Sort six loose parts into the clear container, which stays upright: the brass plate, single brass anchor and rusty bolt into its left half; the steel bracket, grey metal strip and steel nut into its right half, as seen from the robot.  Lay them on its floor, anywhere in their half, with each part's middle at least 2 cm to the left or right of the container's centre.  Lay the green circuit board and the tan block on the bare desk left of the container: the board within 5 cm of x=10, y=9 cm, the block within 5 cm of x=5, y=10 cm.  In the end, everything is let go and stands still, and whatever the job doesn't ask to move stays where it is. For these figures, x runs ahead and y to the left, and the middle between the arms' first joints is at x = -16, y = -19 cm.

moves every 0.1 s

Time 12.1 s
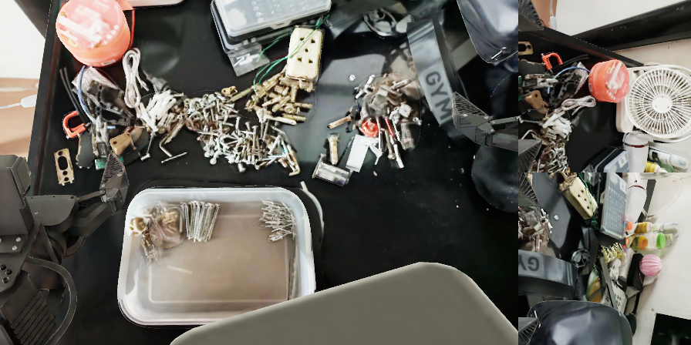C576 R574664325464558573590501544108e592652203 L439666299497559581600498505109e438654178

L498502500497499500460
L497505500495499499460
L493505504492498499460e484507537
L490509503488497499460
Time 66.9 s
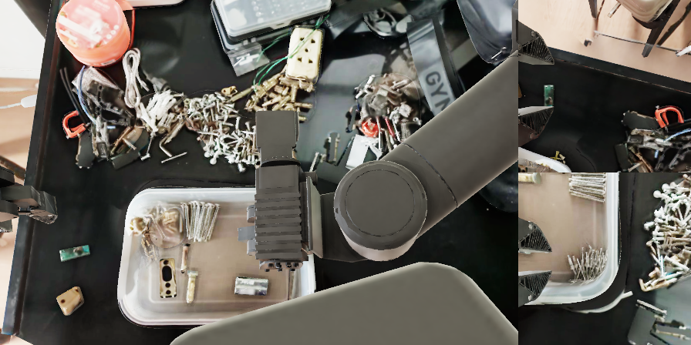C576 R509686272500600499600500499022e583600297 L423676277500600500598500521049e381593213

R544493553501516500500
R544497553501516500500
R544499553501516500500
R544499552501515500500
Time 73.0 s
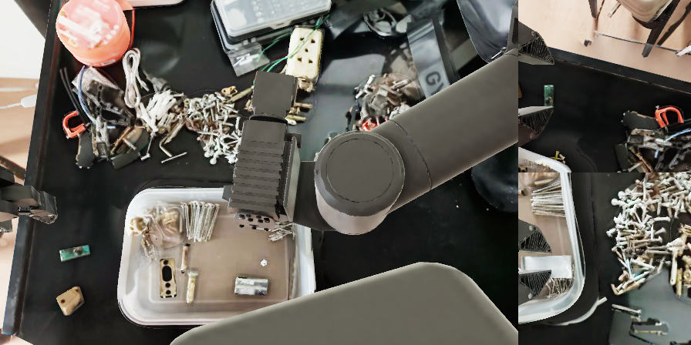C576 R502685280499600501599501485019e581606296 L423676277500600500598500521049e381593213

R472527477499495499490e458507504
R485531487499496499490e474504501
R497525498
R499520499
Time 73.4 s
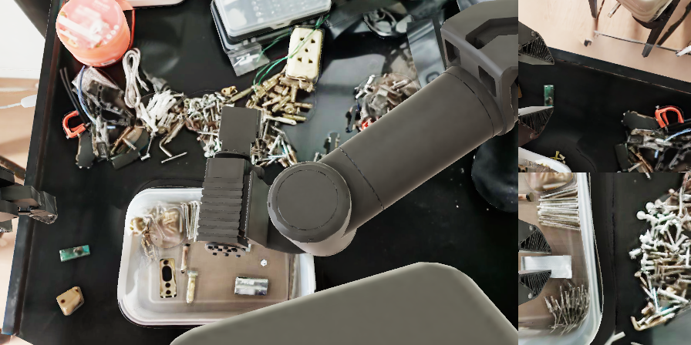C576 R494697274500600499600500491019e569610297 L423676277500600500598500521049e381593213

R500514499
R500509499
R499503499
hold
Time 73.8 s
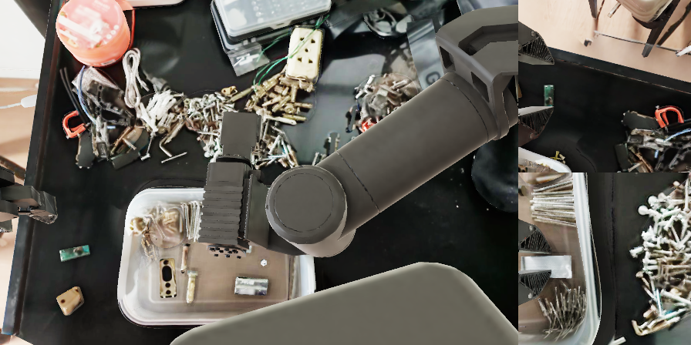C576 R494700274501600499600499491019e568612296 L423676277500600500598500521049e381593213

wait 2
R499500499500500501514
R499499499500500501511
R500491499500500500508
R501483500
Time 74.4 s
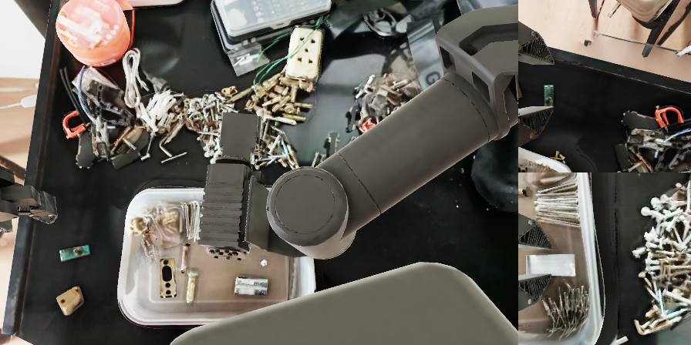C576 R494698273500600499600499491028e569611297 L423676277500600500598500521049e381593213

R501467502
R503457503
R514451509
R528450514e537465504
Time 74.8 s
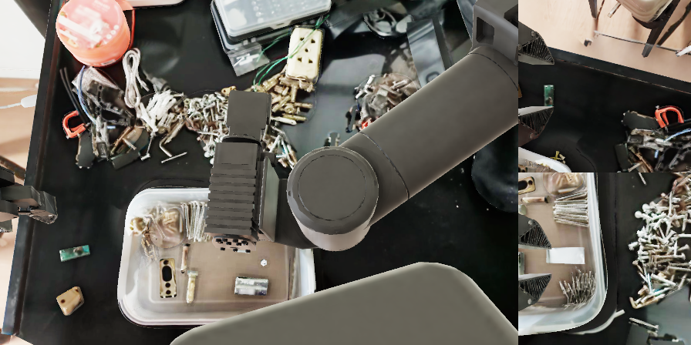C576 R497684274501600499600499491028e572605298 L423676277500600500598500521049e381593213

R544468520e555469496
R554485525
R559496522
R556498521
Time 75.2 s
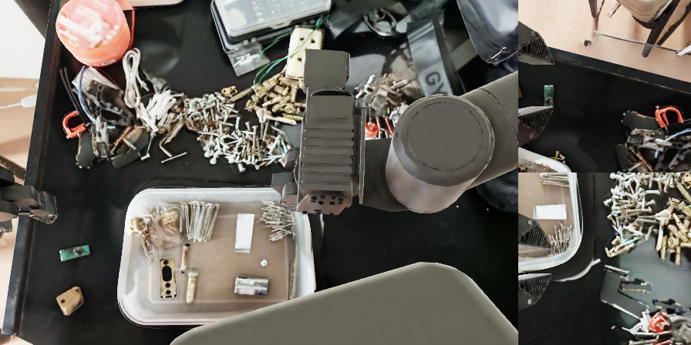C576 R520676283500600499600500492028e599594292 L423676277500600500598500521049e381593213

R546499517
R537499515
R527499510
R520499509
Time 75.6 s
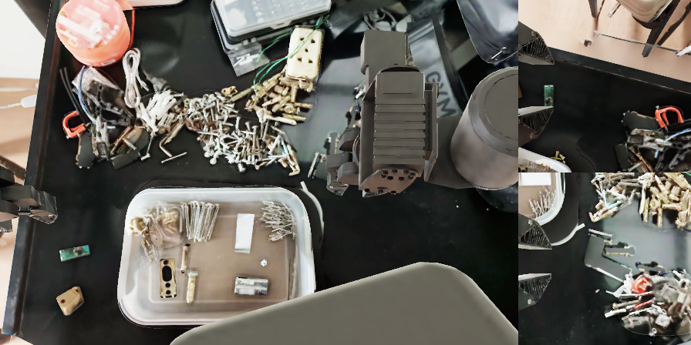C576 R534676288500600499600500492028e614591283 L423676277500600500598500521049e381593213

R513499506
R508499505
R504499503
R501499502
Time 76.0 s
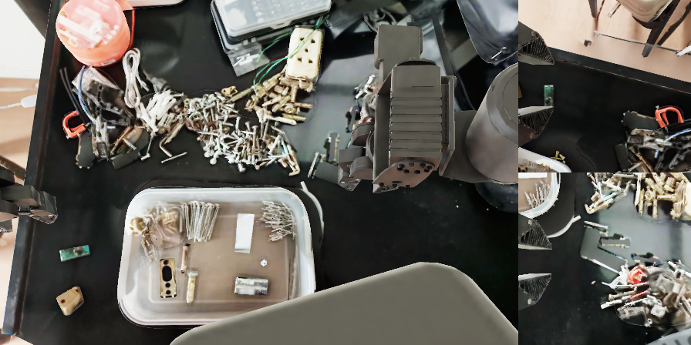C576 R536676289500600499600500491028e617590281 L423676277500600500598500521049e381593213

hold
hold
hold
hold
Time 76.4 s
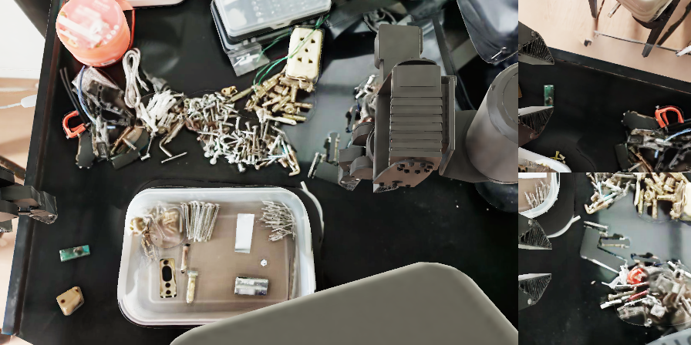C576 R536676289500600499600500491028e617590281 L423676277500600500598500521049e381593213

hold
hold
hold
hold
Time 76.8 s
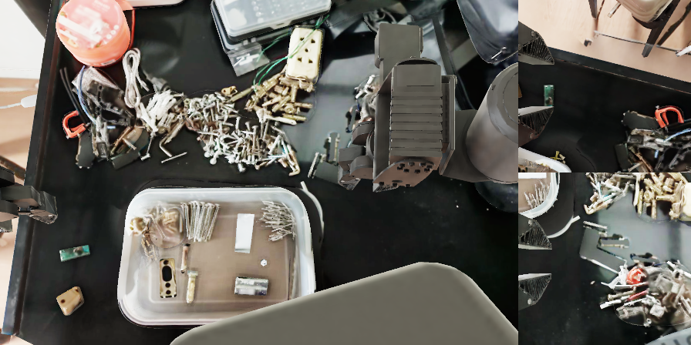C576 R536675289500600499600500491028e617590281 L423676277500600500598500521049e381593213

hold
hold
hold
hold
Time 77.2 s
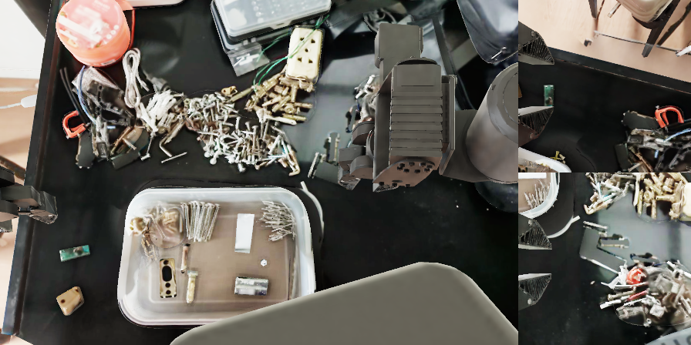C576 R536675289500600499600500491028e617590281 L423676277500600500598500521049e381593213

done
